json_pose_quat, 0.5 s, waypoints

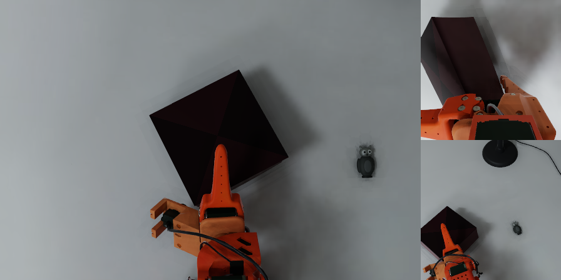R 144 8 32, 51 3 -86, -85 -6 -52, 115. Camera 190 33 606, 2 -2 -100, 2 -100 2
{"arm": {"position": [0.144, 0.008, 0.032], "rotation": [0.193, -0.703, 0.658, -0.185], "gripper": 0.115}}

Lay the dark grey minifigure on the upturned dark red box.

{"arm": {"position": [0.128, 0.000, 0.021], "rotation": [0.148, -0.699, 0.684, -0.148]}}
